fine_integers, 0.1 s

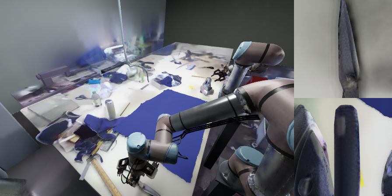R 305 -599 170, 70 11 -71, 69 14 71, 67. L 428 643 77, -1 3 -100, 0 100 3, 45. Camera 250 837 779, 45 -68 -58, -83 -55 0
30465,-59892,16994,16029,19312,7805,6668,42785,64256,7744,25,-31272,-399,4540

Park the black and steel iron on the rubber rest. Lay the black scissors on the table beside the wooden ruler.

26100,-60329,21427,16037,19328,7804,6602,42808,64270,14170,26,-31307,-433,4552
